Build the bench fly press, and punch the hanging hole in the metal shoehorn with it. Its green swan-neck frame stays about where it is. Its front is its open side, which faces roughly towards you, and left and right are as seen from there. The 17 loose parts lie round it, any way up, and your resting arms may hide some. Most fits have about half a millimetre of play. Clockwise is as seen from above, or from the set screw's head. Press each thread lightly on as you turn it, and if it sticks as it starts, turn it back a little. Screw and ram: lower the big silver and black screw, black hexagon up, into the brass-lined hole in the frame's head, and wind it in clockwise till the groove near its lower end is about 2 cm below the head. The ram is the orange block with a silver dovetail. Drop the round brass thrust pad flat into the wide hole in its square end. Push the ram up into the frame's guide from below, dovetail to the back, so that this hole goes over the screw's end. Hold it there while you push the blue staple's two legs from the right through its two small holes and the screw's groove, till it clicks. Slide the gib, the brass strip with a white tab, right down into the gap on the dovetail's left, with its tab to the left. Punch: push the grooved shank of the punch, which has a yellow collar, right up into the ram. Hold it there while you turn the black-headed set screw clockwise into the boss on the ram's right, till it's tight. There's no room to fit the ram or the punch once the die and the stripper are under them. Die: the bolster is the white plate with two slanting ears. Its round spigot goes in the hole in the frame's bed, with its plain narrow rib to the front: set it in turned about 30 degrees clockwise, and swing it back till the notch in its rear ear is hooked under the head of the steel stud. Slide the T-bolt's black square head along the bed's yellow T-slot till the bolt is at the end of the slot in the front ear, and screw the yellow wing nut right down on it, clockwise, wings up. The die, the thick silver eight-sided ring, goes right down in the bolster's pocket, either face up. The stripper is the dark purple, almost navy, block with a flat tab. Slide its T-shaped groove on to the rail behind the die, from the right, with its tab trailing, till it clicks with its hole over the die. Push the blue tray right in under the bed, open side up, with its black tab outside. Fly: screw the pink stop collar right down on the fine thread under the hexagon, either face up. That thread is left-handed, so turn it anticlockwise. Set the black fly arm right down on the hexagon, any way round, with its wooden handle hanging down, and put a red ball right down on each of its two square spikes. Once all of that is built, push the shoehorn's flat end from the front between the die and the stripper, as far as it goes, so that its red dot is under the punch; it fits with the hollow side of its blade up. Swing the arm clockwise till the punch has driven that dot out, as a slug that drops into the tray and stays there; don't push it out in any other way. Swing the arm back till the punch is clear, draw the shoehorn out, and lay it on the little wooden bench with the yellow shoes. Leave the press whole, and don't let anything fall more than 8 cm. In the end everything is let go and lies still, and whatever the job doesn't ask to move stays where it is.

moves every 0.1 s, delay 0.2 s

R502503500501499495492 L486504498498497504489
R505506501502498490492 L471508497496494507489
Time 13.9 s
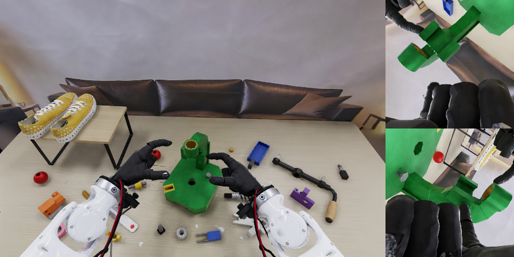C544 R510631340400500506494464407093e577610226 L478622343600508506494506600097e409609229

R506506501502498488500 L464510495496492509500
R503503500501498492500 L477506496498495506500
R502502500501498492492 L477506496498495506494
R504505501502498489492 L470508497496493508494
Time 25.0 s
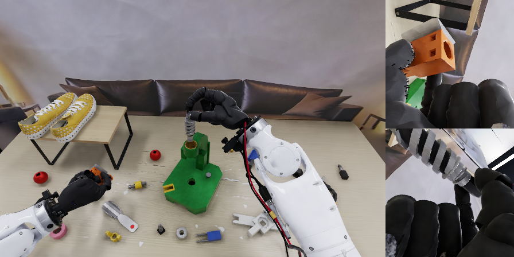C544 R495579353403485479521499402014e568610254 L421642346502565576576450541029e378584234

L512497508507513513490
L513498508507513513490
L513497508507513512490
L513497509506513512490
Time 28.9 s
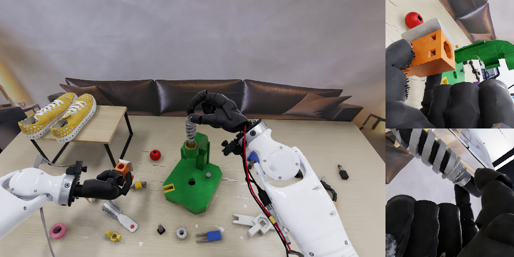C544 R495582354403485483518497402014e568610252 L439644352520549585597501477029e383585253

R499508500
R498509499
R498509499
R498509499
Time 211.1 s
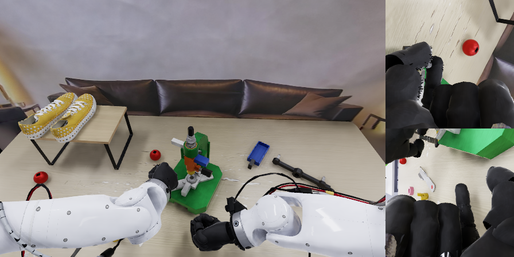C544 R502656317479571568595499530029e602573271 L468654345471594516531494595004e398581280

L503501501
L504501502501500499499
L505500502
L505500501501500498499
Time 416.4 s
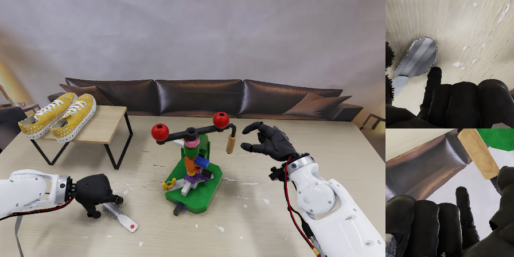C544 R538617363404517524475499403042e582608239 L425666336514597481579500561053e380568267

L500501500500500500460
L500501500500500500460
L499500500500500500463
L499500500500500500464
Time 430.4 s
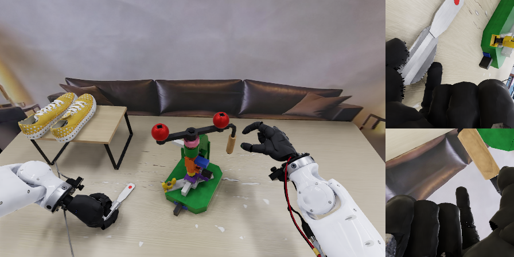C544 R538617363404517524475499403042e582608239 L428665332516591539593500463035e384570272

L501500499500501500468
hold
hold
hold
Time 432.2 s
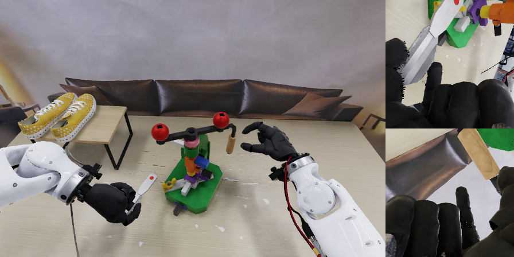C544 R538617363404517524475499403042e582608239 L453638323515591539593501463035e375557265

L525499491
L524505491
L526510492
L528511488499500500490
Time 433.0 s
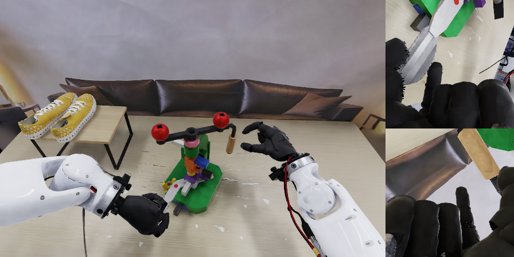C544 R538617363404517524475499403042e582608239 L473642318514591540593501464035e380562270

L509508500
L507507500
L504505500
L503504501
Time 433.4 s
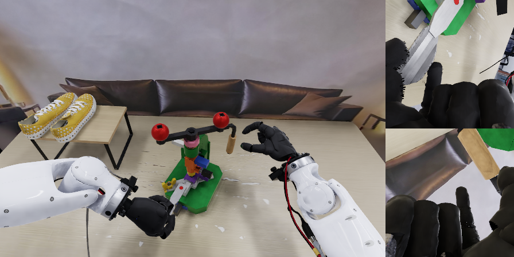C544 R538617363404517524475499403042e582608239 L477644318514591539593501464035e382564273

L503505503
L504505504
L503505504
L502503502
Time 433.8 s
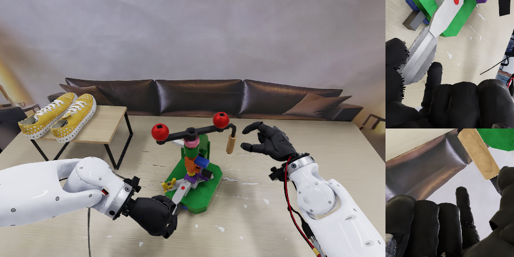C544 R538617363404517524475499403042e582608239 L478645319514591539593501464035e383565274

L501502500
hold
hold
hold
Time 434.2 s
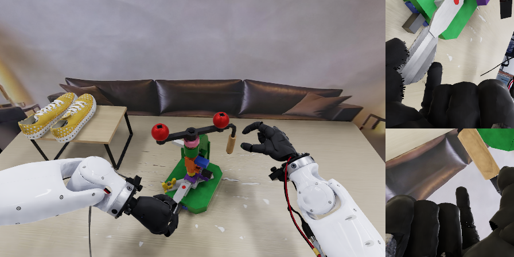C544 R538617363404517524475499403042e582608239 L479647320514591539593501464035e385566275

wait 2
L501502501
L502504503
L503505504500500500474
L503505505
L502503505
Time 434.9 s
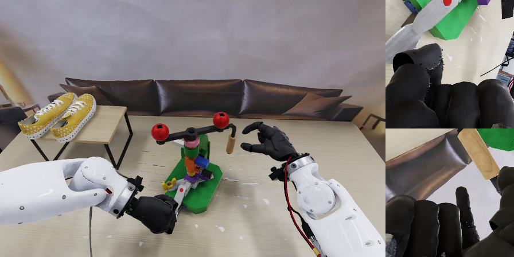C544 R538617363404517524475499403042e582608239 L479647320515591539593501464000e385566275

L500500500
L500500500
hold
hold
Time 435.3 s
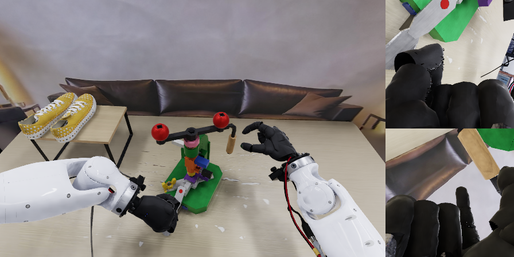C544 R538617363404517524475499403042e582608239 L480648321515591539593501464000e386567276

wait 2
L498504497505501497514
L496507494511501494514
L493511490512501494524
L494511488512501494516
L494510489511501494522
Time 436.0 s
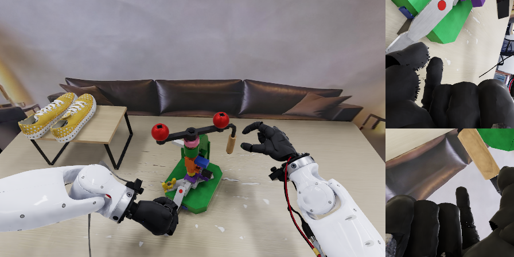C544 R538617363404517524475499403042e582608239 L480650321520585549593500462013e385568274

L494510490508500495516
L495508493506500496507
L495507494507500497516
L495507495507500497516
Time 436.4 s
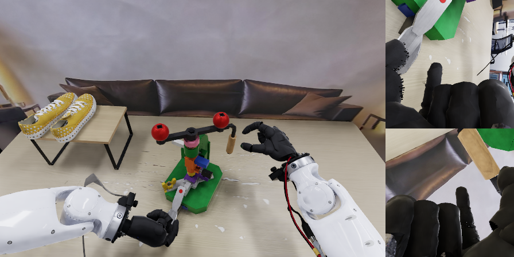C544 R538617363404517524475499403042e582608239 L478653318528574561592497461037e382570269

L495508493506501496508
L495507495505500497500
L496505497
L498502499
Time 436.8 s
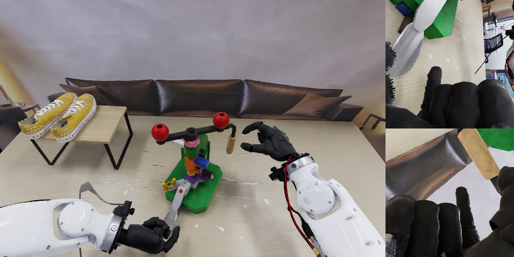C544 R538617363404517524475499403042e582608239 L477655316533566568591496459052e381572267

hold
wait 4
L499506502
L500510504501500501500
L502510503
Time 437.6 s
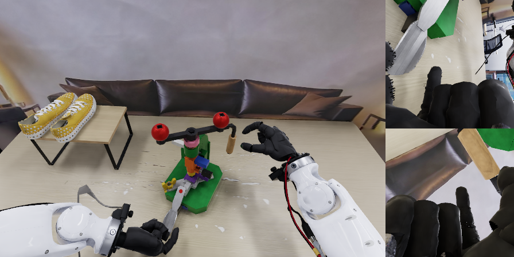C544 R538617363404517524475499403042e582608239 L476656316533565569592496460052e382572266

L503508502501500500495
L503508502501500500495
L503507501
L502505501
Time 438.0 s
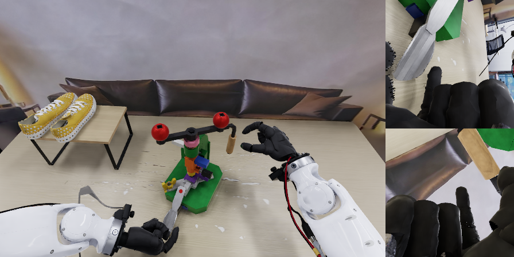C544 R538617363404517524475499403042e582608239 L476659317532564570592498460052e383574267

L502505502
L503506502
L503504501
L502502500
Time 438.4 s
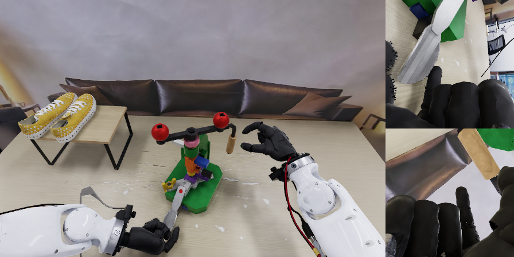C544 R538617363404517524475499403042e582608239 L477662318531564570592498460050e384576268

hold
L502500499500500500460
L502500499500500500460
L502499498500500500469
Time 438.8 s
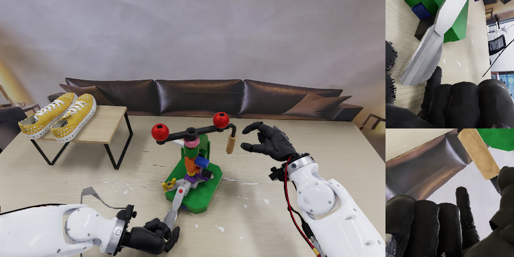C544 R538617363404517524475499403042e582608239 L477663319531564570592498460050e385576269

L502499498500500500469
L502499499500500500469
hold
hold
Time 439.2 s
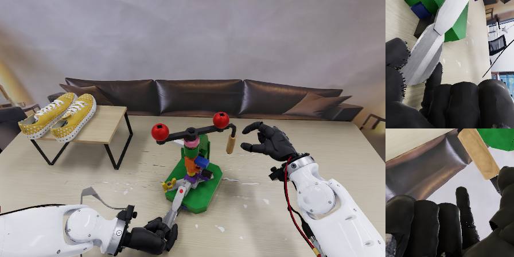C544 R538617363404517524475499403042e582608239 L477663319531564571592499461034e385576268

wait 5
L500494500498500501490
L500489500496500503490
L500484501493500506490
L500482501490500508490
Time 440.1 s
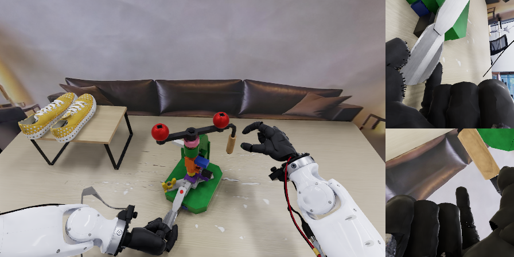C544 R538617363404517524475499403042e582608239 L477662318530566569592499461034e385575269

L502480502489501509490
L502480503489501510490
L503481505490500509490
L504482505490500509490
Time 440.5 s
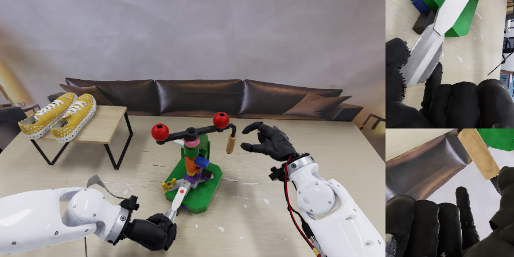C544 R538617363404517524475499403042e582608239 L477657317520580557592505461034e383570271

L505483504490501509490
L505482505490501509490
L504488504494501505490
L503494505
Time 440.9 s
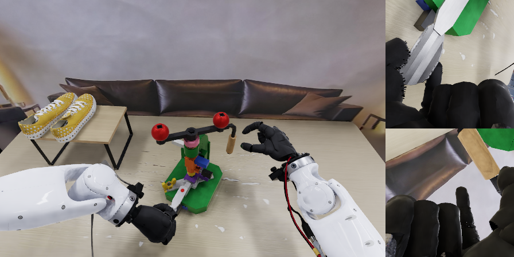C544 R538617363404517524475499403042e582608239 L477651317507590542591512459034e385566275

hold
hold
hold
L502501503501500501490
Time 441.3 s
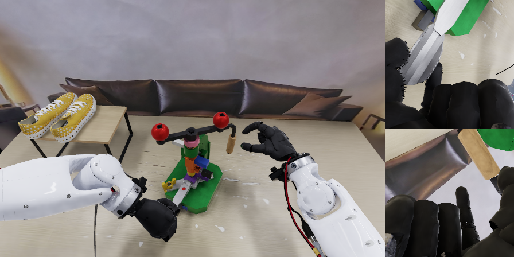C544 R538617363404517524475499403042e582608239 L478649318505592539590513458034e387565278

L503502505
L503502506502500502490
L503502507
L504501506
L503501507
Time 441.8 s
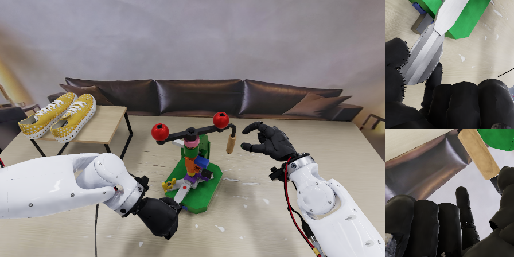C544 R538617363404517524475499403042e582608239 L479650320503591541590515458034e388566279

L503500506
L503500505
L502500504
L502499504
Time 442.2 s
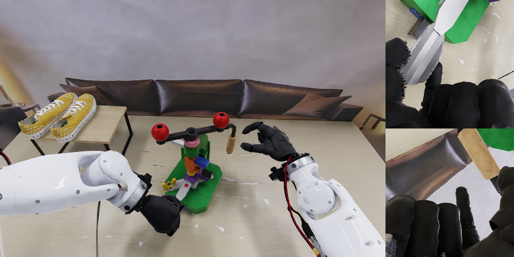C544 R538617363404517524475499403042e582608239 L480650322503591541590516459034e390566280

L502499504
L502499504
L502499504
L502499504
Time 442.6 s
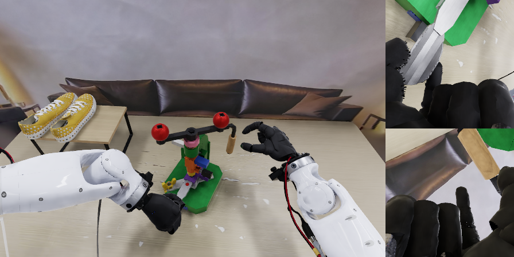C544 R538617363404517524475499403042e582608239 L481650323503591541590516458034e391566281

L503499505
L503499507
L504500507
L504500508
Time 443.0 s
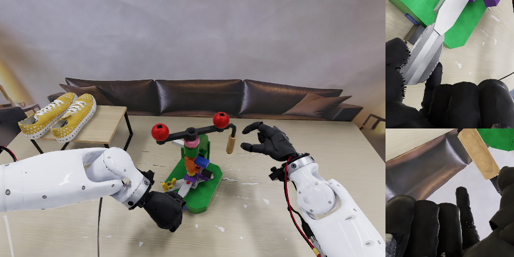C544 R538617363404517524475499403042e582608239 L482650325503591541590516458034e392566282

L504499507
L503499507
L503499507
L504499507
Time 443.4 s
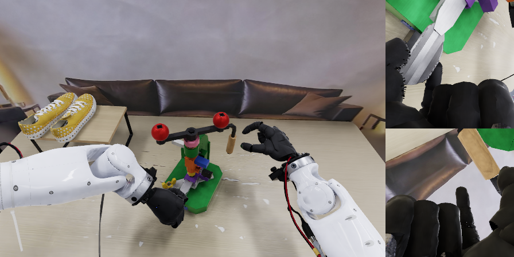C544 R538617363404517524475499403042e582608239 L483650327503591541590516458034e393567284

L504499507
L503499507
L503499506
L503499505
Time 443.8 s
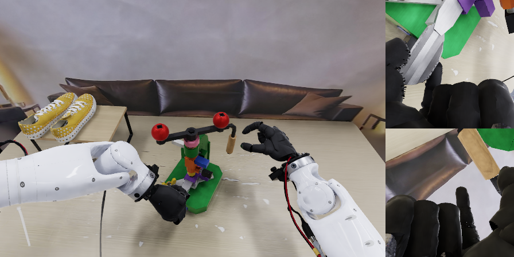C544 R538617363404517524475499403042e582608239 L484650330503591541590516458034e395567285

L502499504
L502499504
L502499504
L500500500500500500490
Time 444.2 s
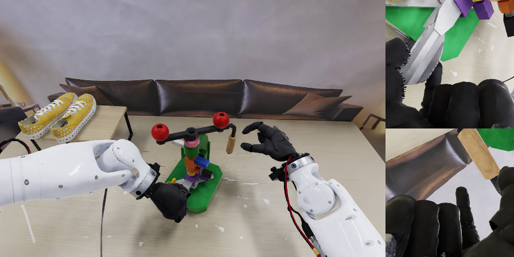C544 R538617363404517524475499403042e582608239 L485650331503591541589516458034e396567286

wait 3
L501500501500500500514
hold
L501500502
L501500502500500500496
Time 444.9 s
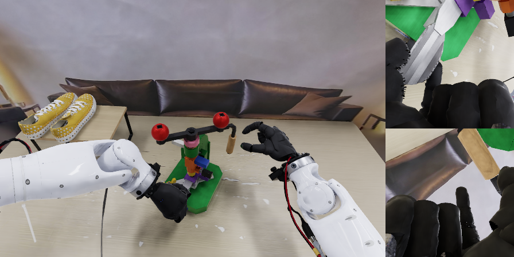C544 R538617363404517524475499403042e582608239 L485651331503592540589516458037e397567286

L501500502
hold
L501500501500500500506
L501500501500500500506
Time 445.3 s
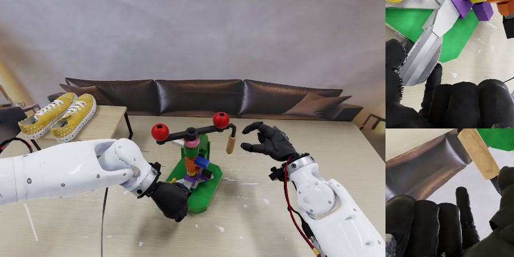C544 R538617363404517524475499403042e582608239 L485650332503591540589516458039e397567287

hold
hold
hold
hold
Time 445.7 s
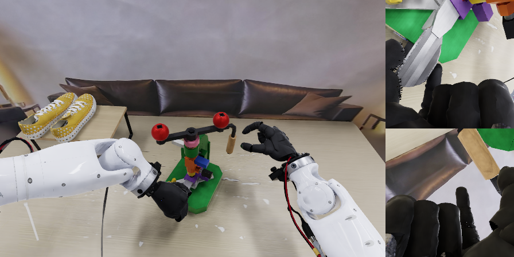C544 R538617363404517524475499403042e582608239 L485650332503591540589516458040e397567287

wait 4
R496501501 L500500500500500500513
R492503501 L500500500500500500513
R489504501 L497493493500500500506
R489504501 L495486486
R489503502500499499500 L492482482
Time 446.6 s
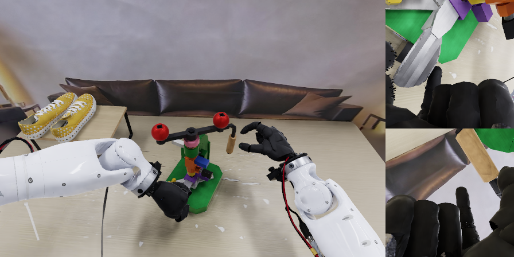C544 R536617363405517524475500403042e581608239 L485650332503591541589516458051e398567287

R489503502 L491481480501500498500
R489503502500500500495 L483486477505501494500
R489504501500500500495 L476491475508502491500
R493503501 L480499479505502494500
